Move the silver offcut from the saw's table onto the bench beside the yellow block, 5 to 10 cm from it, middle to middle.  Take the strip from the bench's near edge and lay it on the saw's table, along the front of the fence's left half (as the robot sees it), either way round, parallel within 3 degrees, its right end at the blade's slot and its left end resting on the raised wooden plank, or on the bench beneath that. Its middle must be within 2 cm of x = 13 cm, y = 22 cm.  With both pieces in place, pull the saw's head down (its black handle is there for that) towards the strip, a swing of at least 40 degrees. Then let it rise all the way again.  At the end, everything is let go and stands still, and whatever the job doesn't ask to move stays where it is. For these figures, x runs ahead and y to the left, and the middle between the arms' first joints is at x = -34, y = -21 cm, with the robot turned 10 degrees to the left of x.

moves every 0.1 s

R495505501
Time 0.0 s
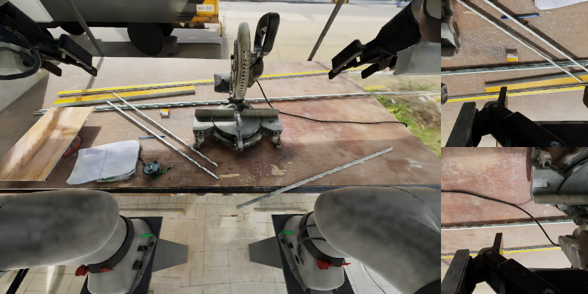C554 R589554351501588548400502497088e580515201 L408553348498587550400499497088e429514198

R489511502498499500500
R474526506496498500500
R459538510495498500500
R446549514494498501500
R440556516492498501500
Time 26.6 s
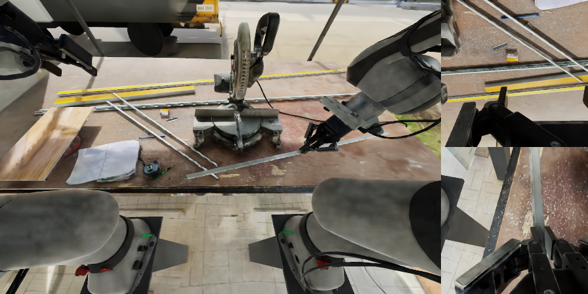C554 R578615331447583482474504596012e579487254 L408553348498587550400499497088e429514198

R416492517506508497490
R417492517506508497490
R418493517506508497490
R418493518505508497490
R419493518505508497490
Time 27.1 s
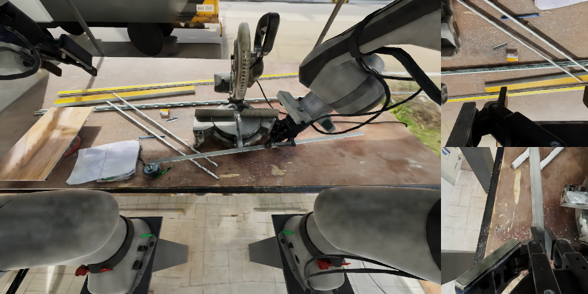C554 R544615336447584487482503598012e576488248 L408553348498587550400499497088e429514198

R419493519505508498490
R419493521505508498490
R418494524504507499490
R417496528503507500490
R415498532502506500490
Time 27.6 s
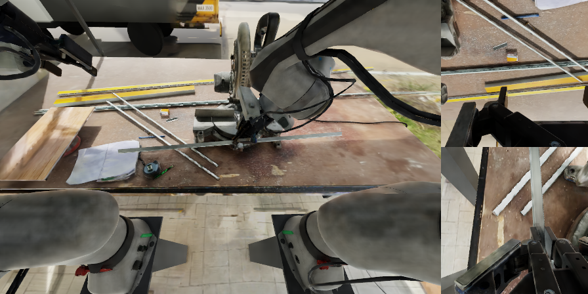C554 R513613339448585494490501600012e574488252 L408553348498587550400499497088e429514198

R414501536501506500490
R412502539501506501490
R411503542501505502490
R411504544501505502490
R412504546501504502490
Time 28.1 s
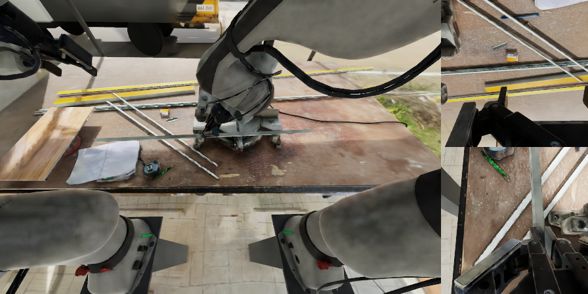C554 R483614348448586496495501600012e565489272 L408553348498587550400499497088e429514198

R412504548502503502490
R412504550502503502490
R412504552502502502490
R412504553502502503490
R412504556502502503490
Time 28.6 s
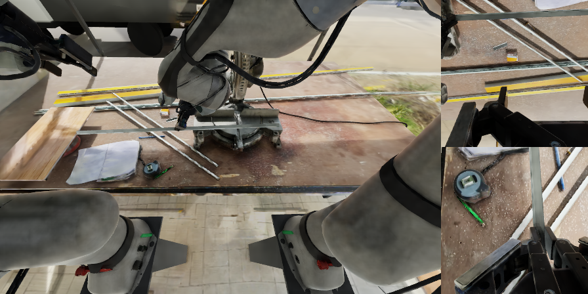C554 R453618361449586496497502600012e554498295 L408553348498587550400499497088e429514198

R414504557503502503490
R414503558503502503490
R420501553503501503490
R426498548502500503490
R439495542501500503490
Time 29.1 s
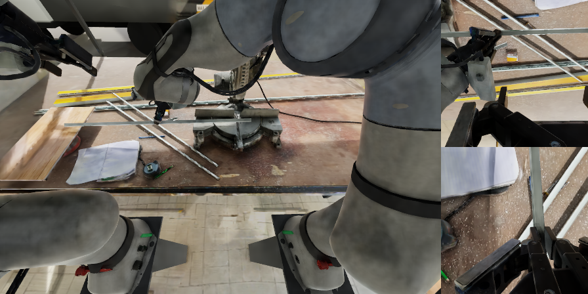C554 R426623375449586498498501600012e538514309 L408553348498587550400499497088e429514198

R448492538
R462489532
R471488526
R481486519
R488485515
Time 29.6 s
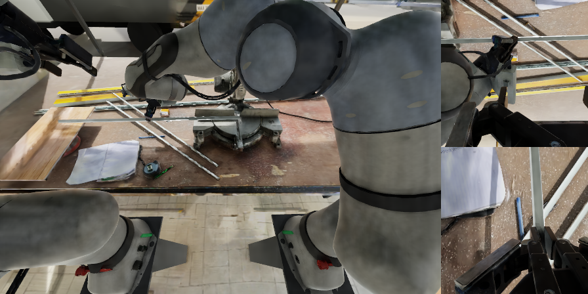C554 R415625382448585498498501600012e531524313 L408553348498587550400499497088e429514198

R492484512
R495484511
R495484510
R496487509
R498491506
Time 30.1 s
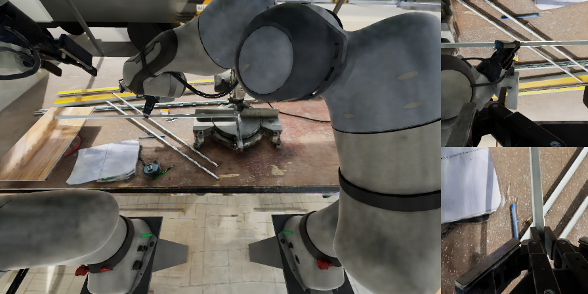C554 R413622384447585499498500600012e531525313 L408553348498587550400499497088e429514198

R500496503
hold
hold
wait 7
R500502503
R500505507
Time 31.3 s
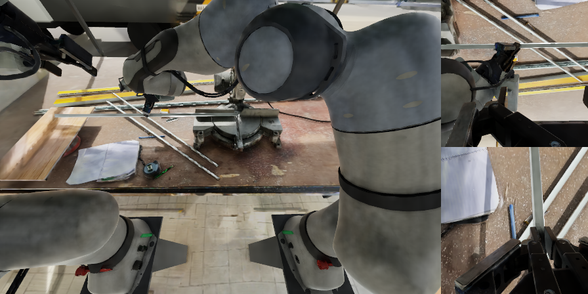C554 R414621385447585499498500600012e531526314 L408553348498587550400499497088e429514198

R500510515
R498514521
R497517521
R495519519
R494518513
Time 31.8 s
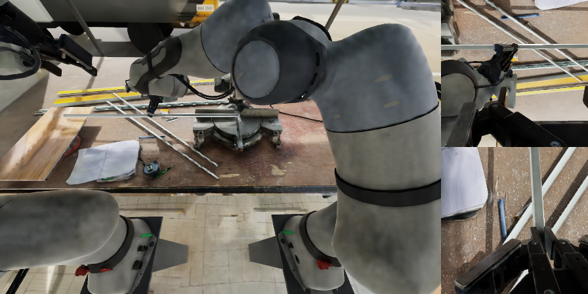C554 R415627390448585499500501600012e530530317 L408553348498587550400499497088e429514198

R494515508
R494510505
R494506504502498501490
R495502504503498501490
R495501503503498501490
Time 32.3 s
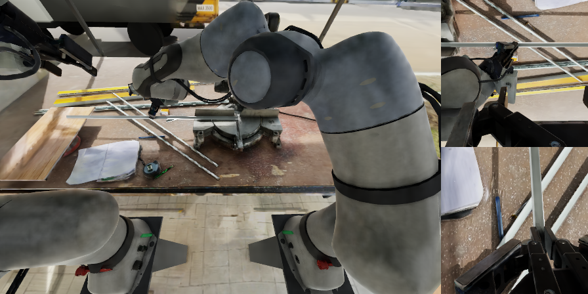C554 R415630391448585499500502600012e529533318 L408553348498587550400499497088e429514198

R495500503503497501490
R495500503503497501490
R495500503503498501490
R495500502
R496500502
R497500502
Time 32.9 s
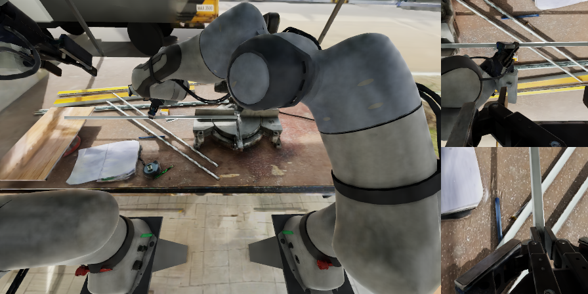C554 R414630391447585499498500600012e529534318 L408553348498587550400499497088e429514198

R498500502
hold
hold
hold
hold
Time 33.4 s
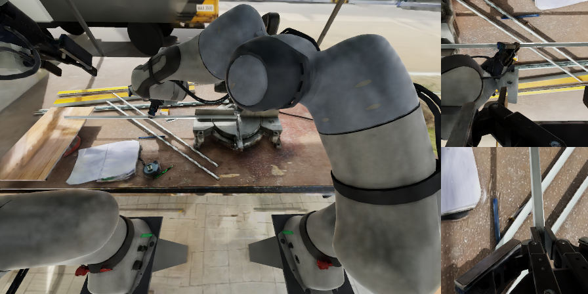C554 R413631392447585500498499600012e529534318 L408553348498587550400499497088e429514198

hold
hold
hold
R500500499499500500534
R500500499499500500534
R501500499499500500534
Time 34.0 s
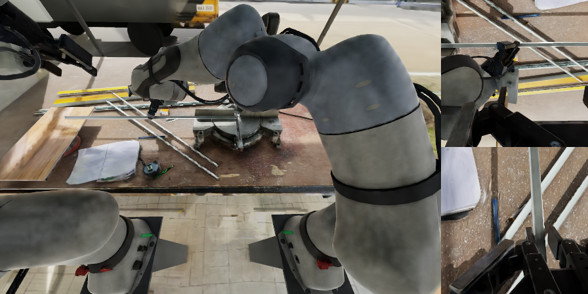C554 R413630392447585500499499600029e529534318 L408553348498587550400499497088e429514198

R501500499499500500522
R501501499499500500510
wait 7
R501496499
R501492500
R501484500
R501476500
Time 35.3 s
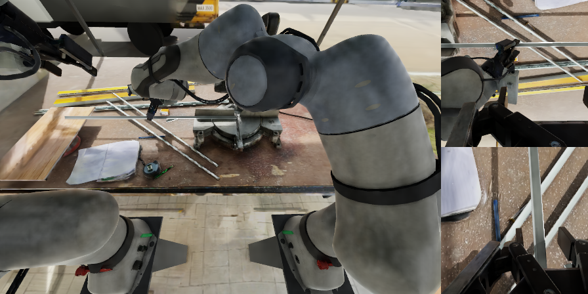C554 R413630392447585499499500600046e529534318 L408553348498587550400499497088e429514198

R504468498500499499514
R507462497500500499514
R516452492500500499513
R524444487
R542448474499501500500
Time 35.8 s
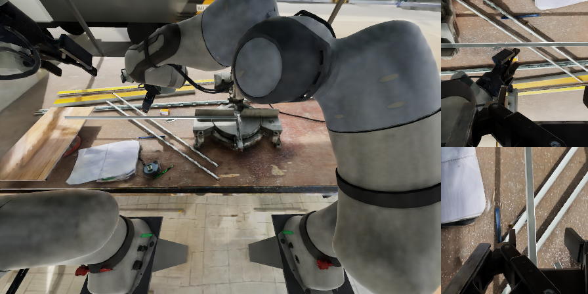C554 R414615392445584500497499600060e532526315 L408553348498587550400499497088e429514198

R559454463499501501500
R574465451499501502500
R584472444500501502500
R588476440501501502500
R590478438502501502500
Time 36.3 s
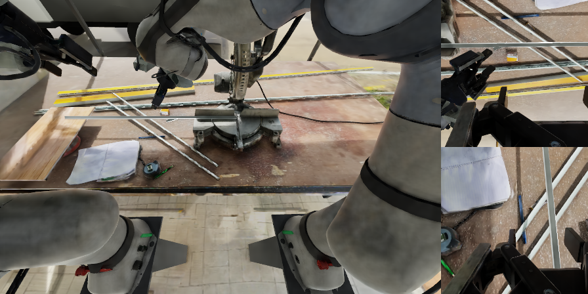C554 R434601379439579496497503600060e548505303 L408553348498587550400499497088e429514198

R590478439503501501500
R590479442504502501500
R590478446504502501500
R590478448503501502500
R591476454502501503500
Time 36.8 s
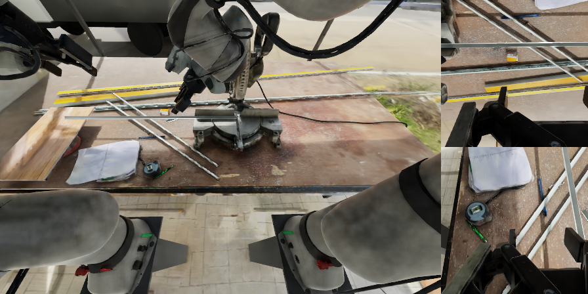C554 R461592362434575497497501600060e564490279 L408553348498587550400499497088e429514198

R591475460502501504500
R592474468502502506500
R590474473501502507500
R589473479501502509500
R588473484501502510500
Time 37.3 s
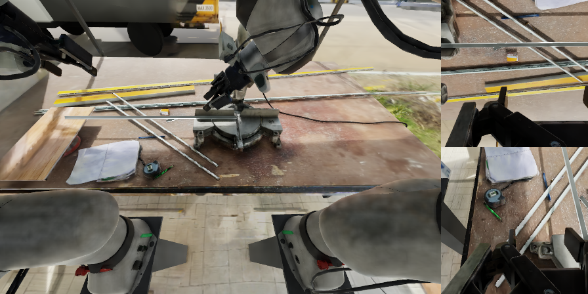C554 R491580355426567497496501600060e575487256 L408553348498587550400499497088e429514198

R586472491501502512500
R585473495500502513500
R585474498500501512500
R585476500499501511500
R583476502499500511500
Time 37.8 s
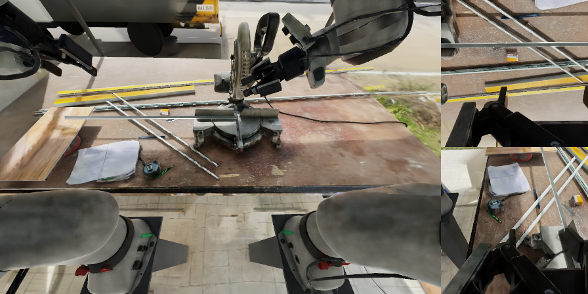C554 R523566357413549499498499600060e582488247 L408553348498587550400499497088e429514198

R581475504499500511500
R577476510499499511500
R573480516498499510500
R565487527496498509500
R557492536496497508500
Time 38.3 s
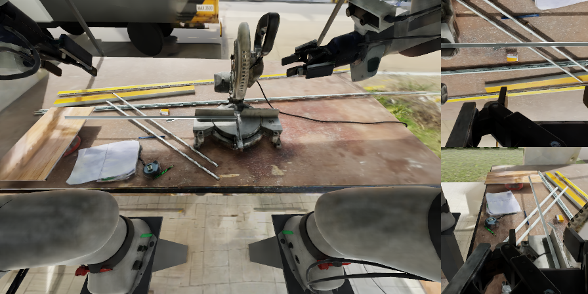C554 R550552363405531502501496600060e586488255 L408553348498587550400499497088e429514198

R546498549495497508500
R536500561495497509500
R525503572495497509500
R519506578496497508500
R514509575496497507500
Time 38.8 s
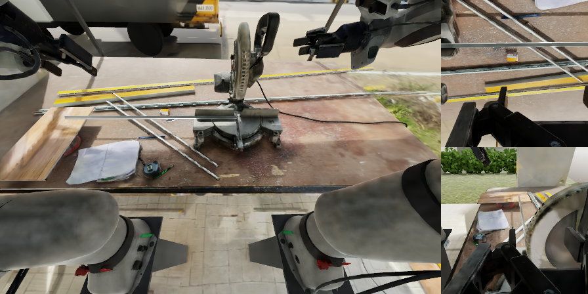C554 R561546386401516501501497600060e587490283 L408553348498587550400499497088e429514198

R512509570496497506500
R511508557496497505500
R510506547496498504500
R509505532495498502500
R507503522495499501500
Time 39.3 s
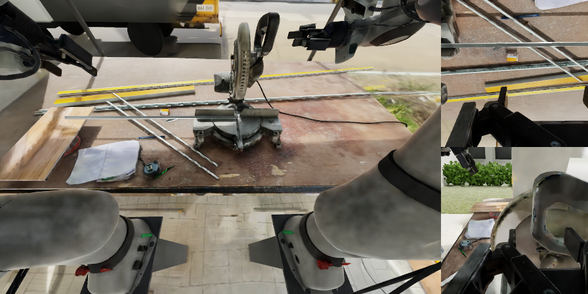C554 R563548405400508499498495600060e587500305 L408553348498587550400499497088e429514198

R506502512494499500500
R505501506494500500500
R504502502493500500500
R504503501493501500500
R503503500493501500500
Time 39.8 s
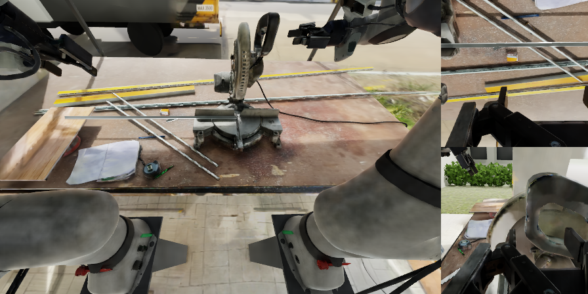C554 R564547407400508498498495600060e588502308 L408553348498587550400499497088e429514198

R503504500493501500500
R502504500495500500500
R502504500497500499500
R501503500
hold
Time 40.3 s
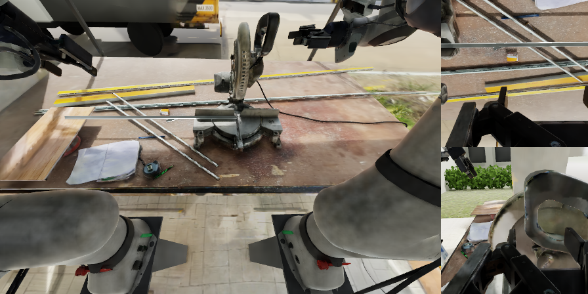C554 R565548408400507499499500600060e589502308 L408553348498587550400499497088e429514198

hold
hold
hold
R500502499
R500502499
R500502499
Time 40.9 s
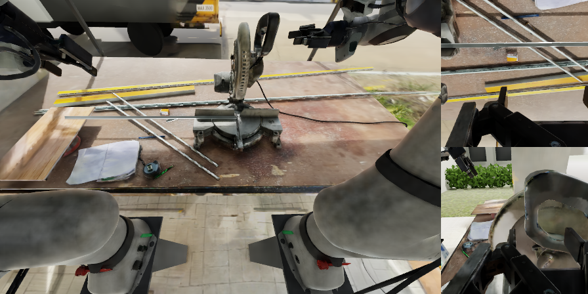C554 R565548408400508498498500600060e589502308 L408553348498587550400499497088e429514198

hold
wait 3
R492501501
R484501501
R470503501
R458504502
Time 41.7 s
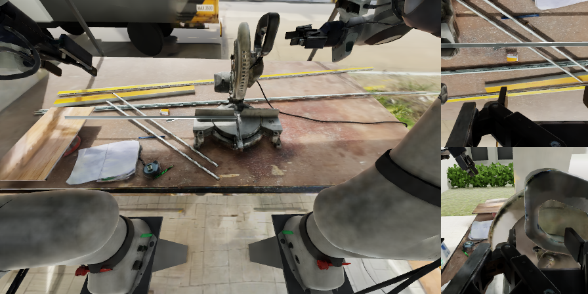C554 R561549408400509497497500600060e588502309 L408553348498587550400499497088e429514198

R454503500
R454501498
R463498496500503502500
R471496495500504503500
R480494496500505503500
